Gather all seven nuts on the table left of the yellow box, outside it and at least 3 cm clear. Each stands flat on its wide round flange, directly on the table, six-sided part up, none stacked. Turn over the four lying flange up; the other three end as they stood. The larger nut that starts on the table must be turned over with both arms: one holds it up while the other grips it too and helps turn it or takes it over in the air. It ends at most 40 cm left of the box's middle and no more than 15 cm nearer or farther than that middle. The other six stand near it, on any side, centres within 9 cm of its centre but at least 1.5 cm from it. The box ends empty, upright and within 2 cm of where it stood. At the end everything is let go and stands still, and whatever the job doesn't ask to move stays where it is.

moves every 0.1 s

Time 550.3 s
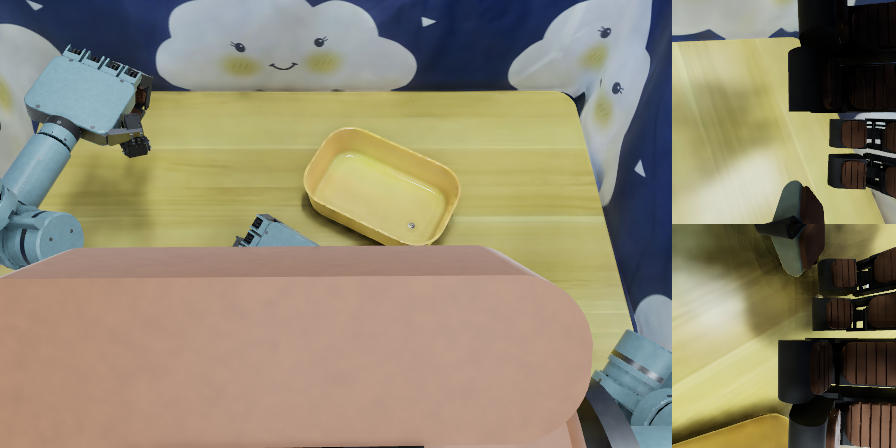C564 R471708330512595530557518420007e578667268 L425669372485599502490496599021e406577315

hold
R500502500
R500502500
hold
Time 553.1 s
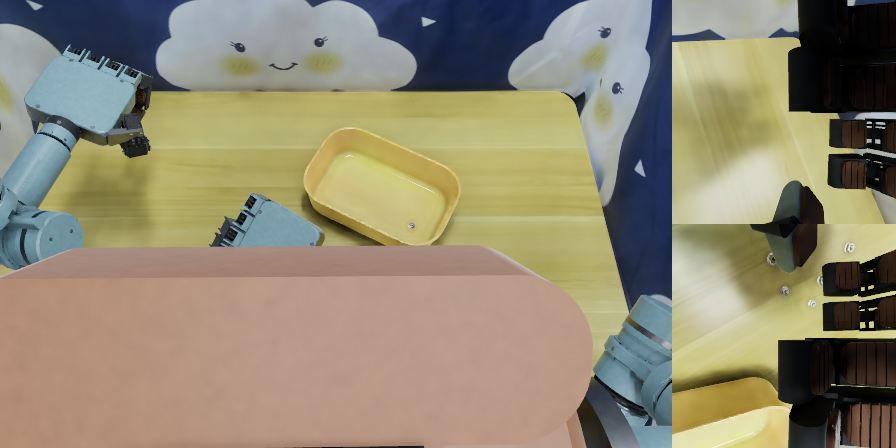C564 R471691329512595529557518420020e583664278 L425669372485599502490496599021e406577315

R500495500
hold
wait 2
R500478500
R500456500
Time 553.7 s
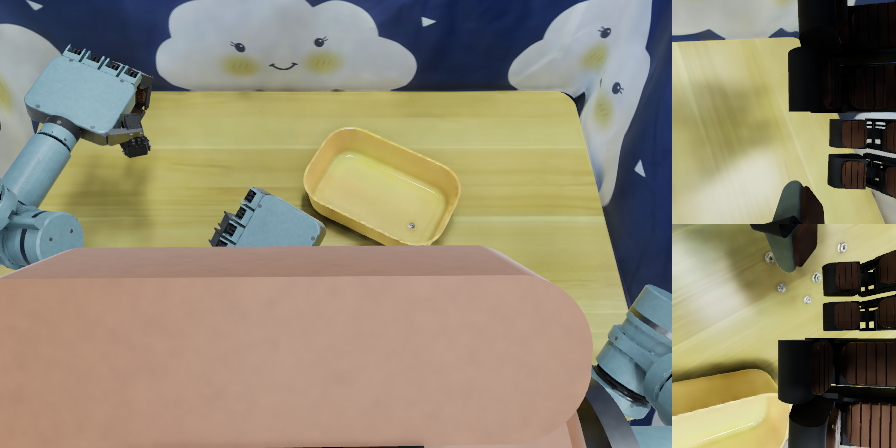C564 R471685329513595529557517419020e583663281 L425669372485599502490496599021e406577315

R509459503498505499510
R520471505495509497510
R516485507496508497515
R510497508497505498512e495502495
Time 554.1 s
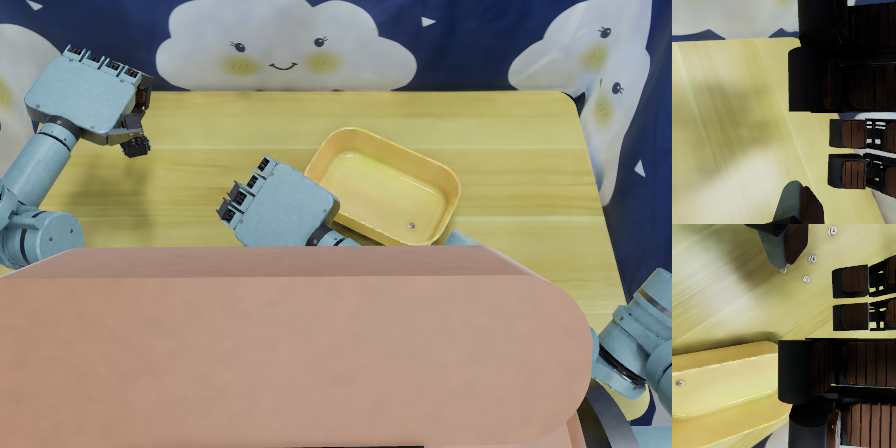C564 R478674332519595523548511413037e583660285 L425669372485599502490496599021e406577315

R509501509497505498505
R509501509496506499500
R509500508497505499500
R507501507498503499500
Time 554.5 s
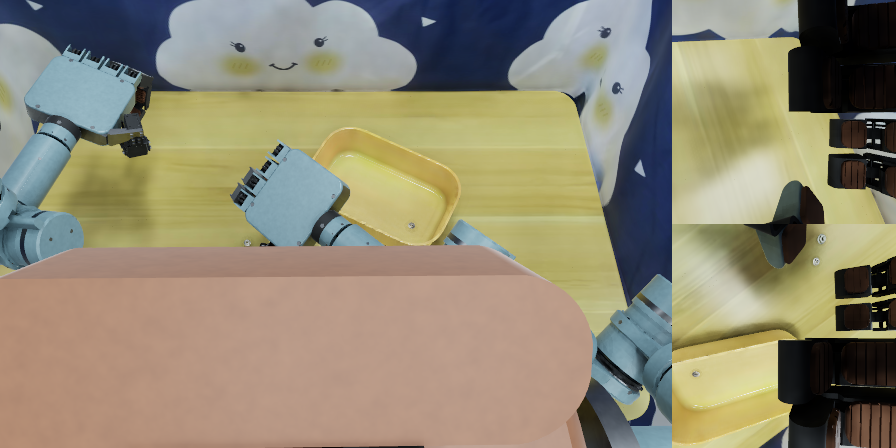C564 R482674336523596517542506409038e581661284 L425669372485599502490496599021e406577315

R507501506498504498513
R510501507497505498513
R510500507497505499506
R511500508497505498500
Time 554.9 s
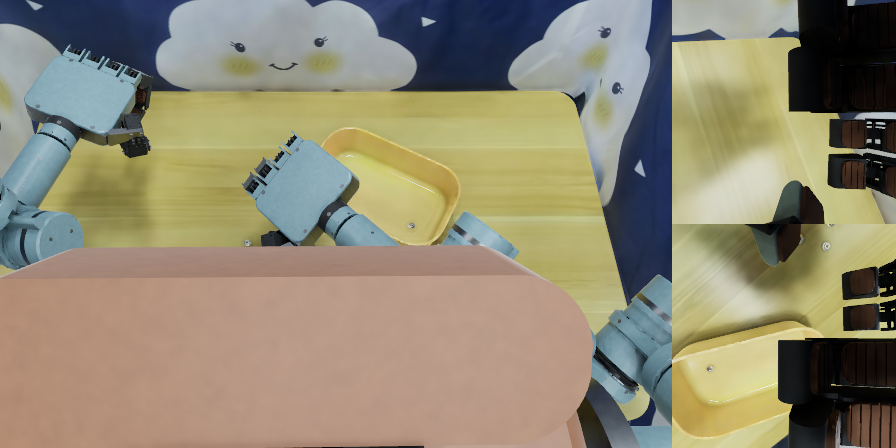C564 R486675339527596510535500406050e580660284 L425669372485599502490496599021e406577315

R511501508497505498500
R508500506498504498500
R509500504498504498516
R512500503497504499516
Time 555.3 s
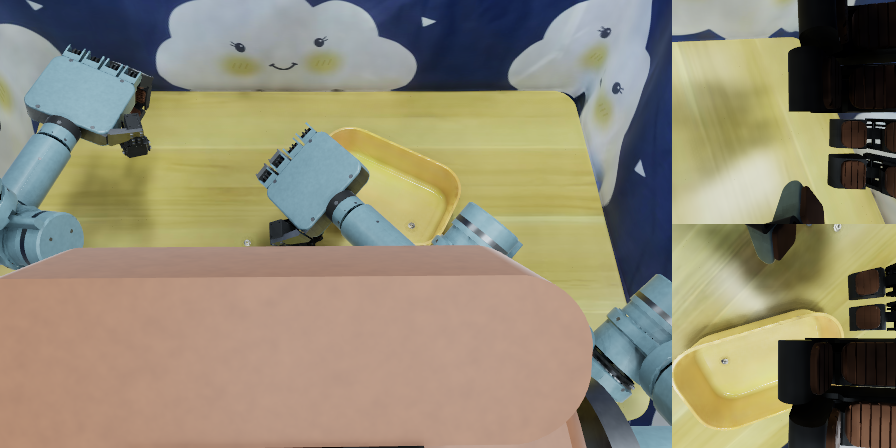C564 R490676342530595505529495404061e579660285 L425669372485599502490496599021e406577315

R513500503497505498507
R513500503498505498500
R513500503497505499500
R512500503497504498500
